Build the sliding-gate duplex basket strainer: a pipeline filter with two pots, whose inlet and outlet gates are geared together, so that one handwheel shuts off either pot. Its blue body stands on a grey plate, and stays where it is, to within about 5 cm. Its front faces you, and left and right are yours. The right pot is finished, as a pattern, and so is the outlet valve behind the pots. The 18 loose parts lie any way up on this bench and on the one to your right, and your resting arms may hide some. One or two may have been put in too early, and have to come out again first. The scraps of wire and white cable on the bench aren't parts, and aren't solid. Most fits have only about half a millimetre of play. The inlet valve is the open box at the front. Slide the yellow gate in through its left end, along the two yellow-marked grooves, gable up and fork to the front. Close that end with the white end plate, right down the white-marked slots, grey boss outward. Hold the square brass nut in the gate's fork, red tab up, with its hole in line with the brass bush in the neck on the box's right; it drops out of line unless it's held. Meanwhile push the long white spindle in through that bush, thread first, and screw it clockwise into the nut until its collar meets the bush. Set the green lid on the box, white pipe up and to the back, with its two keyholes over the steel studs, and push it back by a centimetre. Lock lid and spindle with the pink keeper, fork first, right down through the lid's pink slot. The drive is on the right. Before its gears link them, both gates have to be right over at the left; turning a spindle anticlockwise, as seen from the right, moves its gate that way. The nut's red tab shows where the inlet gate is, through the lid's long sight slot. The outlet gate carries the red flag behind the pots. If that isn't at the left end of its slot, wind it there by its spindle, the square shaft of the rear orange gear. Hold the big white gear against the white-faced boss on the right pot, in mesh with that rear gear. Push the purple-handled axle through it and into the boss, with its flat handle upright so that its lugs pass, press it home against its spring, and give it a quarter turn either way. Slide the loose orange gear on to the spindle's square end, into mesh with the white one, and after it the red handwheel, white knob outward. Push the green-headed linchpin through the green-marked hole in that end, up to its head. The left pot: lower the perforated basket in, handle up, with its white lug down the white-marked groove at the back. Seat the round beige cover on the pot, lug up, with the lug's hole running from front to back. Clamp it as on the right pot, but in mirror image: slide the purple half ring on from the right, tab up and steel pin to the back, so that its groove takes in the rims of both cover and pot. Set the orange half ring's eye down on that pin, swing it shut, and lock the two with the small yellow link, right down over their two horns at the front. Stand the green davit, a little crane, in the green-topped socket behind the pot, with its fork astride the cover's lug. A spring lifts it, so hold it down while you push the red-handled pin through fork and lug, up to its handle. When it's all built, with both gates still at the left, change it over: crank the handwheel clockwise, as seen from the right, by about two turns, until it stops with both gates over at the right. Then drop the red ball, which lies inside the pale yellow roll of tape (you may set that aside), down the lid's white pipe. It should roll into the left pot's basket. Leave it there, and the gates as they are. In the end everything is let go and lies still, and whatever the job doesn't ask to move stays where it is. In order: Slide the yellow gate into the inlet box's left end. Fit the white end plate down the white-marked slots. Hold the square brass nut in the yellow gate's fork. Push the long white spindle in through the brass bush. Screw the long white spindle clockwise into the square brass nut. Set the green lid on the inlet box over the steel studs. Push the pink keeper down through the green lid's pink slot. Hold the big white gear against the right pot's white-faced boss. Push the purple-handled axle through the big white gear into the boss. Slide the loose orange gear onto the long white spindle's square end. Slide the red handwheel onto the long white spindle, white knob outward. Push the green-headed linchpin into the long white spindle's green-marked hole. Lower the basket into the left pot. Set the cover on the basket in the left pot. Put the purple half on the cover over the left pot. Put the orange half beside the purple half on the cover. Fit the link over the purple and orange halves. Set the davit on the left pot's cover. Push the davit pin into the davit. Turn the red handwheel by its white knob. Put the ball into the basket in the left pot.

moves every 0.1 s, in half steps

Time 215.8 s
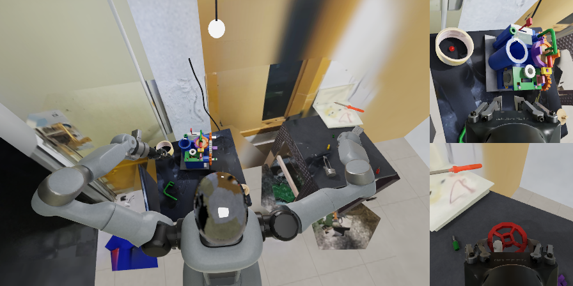C557 R704797441556571543568491427073e632701335 L433763400548584527587451497024e382648307

R429496478502464500490
R448502484500478504490
R448498486500480504490
R436490485502470498490
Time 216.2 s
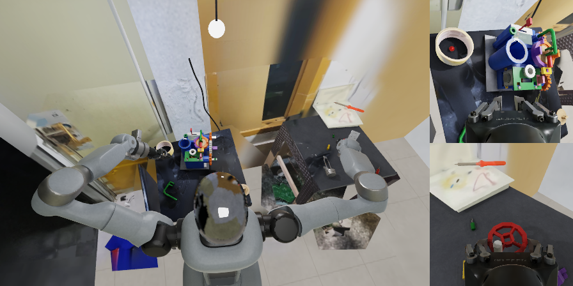C557 R693796438547570553581490442073e637701320 L433763400548584527587451497024e382648307

R443498480502478502490
R437500481500478504490
R430490486502472500490
R434494483502476502490
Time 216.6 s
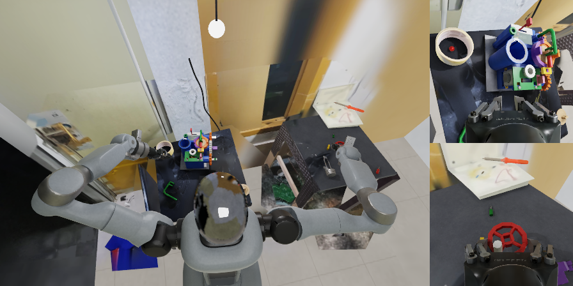C557 R682796433537571560590489458073e640709305 L433763400548584527587451497024e382648307

R432492484502476504490
R428486484504474502490
R431490480504476502490
R429492480502476502490
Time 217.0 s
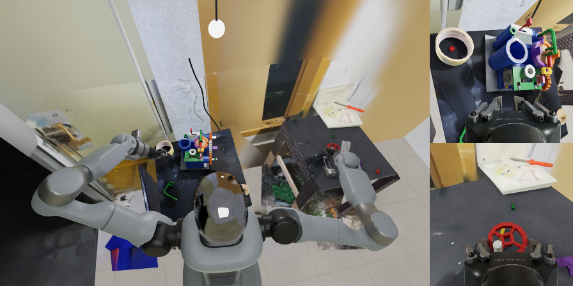C557 R668794429525570567596490475073e639719292 L433763400548584527587451497024e382648307

R427492480500474502490e493512457
R425492476500474502490e495500460
R458496485500484500490
R458498483500486500490
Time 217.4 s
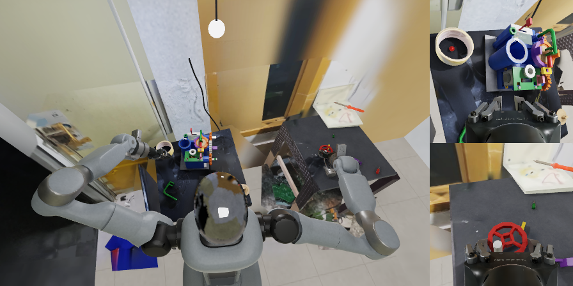C557 R656793426514570570599490490073e638720285 L433763400548584527587451497024e382648307

R441494479500480500490
R427496474500476502490
R454496485500484500490e498482482
R456496483500484500490e500476486
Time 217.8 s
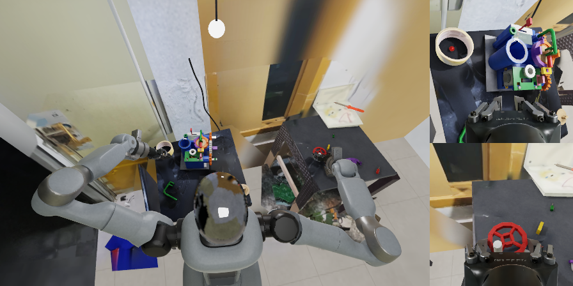C557 R645792422504570571600491503073e637721280 L433763400548584527587451497024e382648307

R439494479500478500490
R429496474500476502490
R456496485500486500490
R456496485500486500490e499482490
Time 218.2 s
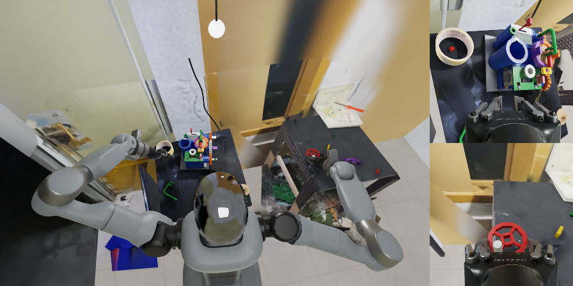C557 R634791418494570571598491517073e637719276 L433763400548584527587451497024e382648307

R439496479500480500490e498476486
R428498472498476500490
R454498481500484500490
R456496485500486500490
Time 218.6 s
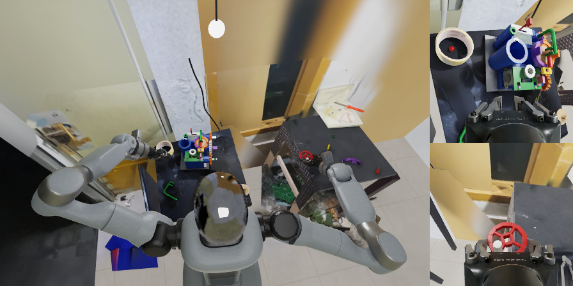C557 R623790414485570570595491530073e636716274 L433763400548584527587451497024e382648307

R441496477500480500490
R429494474500476502490e499480492
R456496483500486502490e502478498
R454498483498484500490
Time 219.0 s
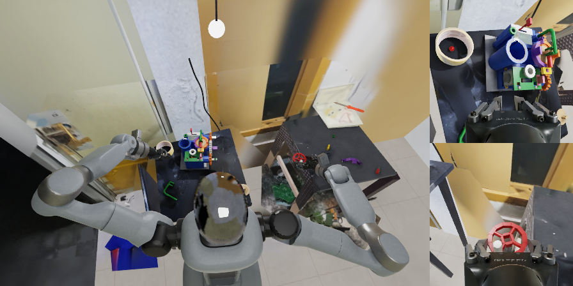C557 R612789410475570567590492542073e636713273 L433763400548584527587451497024e382648307

R437498479498478500490
R427494476500476500490
R454496483500486500490
R454496483500486500490
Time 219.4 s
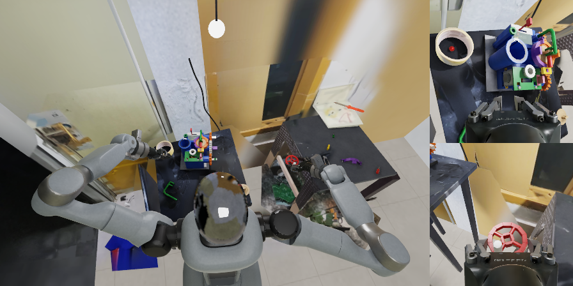C557 R601789406467571562584492554073e636712273 L433763400548584527587451497024e382648307

R441498479500480500490
R427496474500476502490
R452496483500484502490
R452496483498484500490
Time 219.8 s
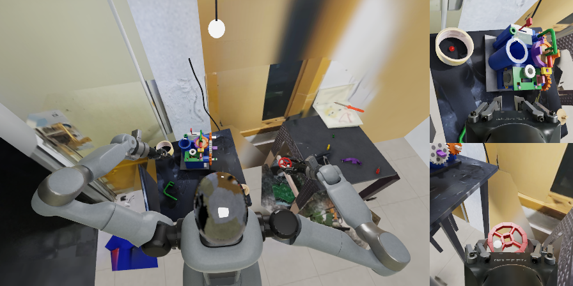C557 R589788402458571557576493564073e636712273 L433763400548584527587451497024e382648307

R439498479498480500490
R425496474500476500490
R454498483500484500490
R452498483498484502490
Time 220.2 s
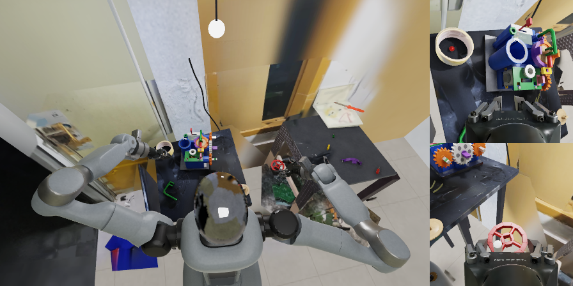C557 R578788398451571551567494574073e637711276 L433763400548584527587451497024e382648307

R441498479498478500490
R426498472500474500490e505508522
R452498483500484500490e503510512
R452496483500484502490
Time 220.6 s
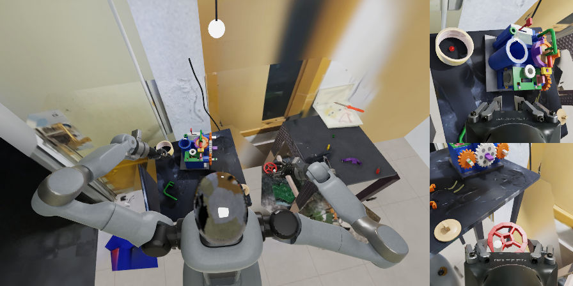C557 R567788394444571543556494582073e638712280 L433763400548584527587451497024e382648307

R439496479500478502490
R426498472498476502490
R452500481498484500490
R452500481498482500490
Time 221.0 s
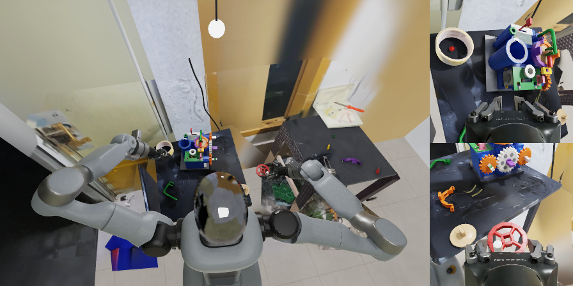C557 R556787390438571535545495589073e639712286 L433763400548584527587451497024e382648307

R441500477500478500490
R426500472500474500490
R451502479498482500490
R453502479498482500490
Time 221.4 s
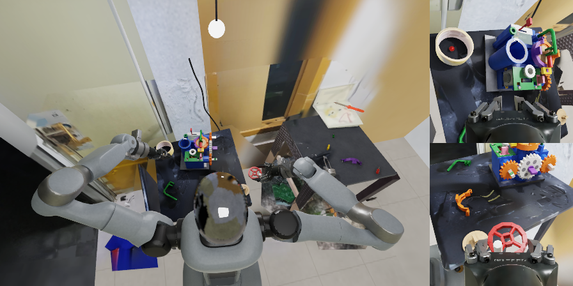C557 R545787387434571526533496594073e640711293 L433763400548584527587451497024e382648307

R443502474498478500490
R428502470498472500490
R456502481498482500490
R456502481498482500490
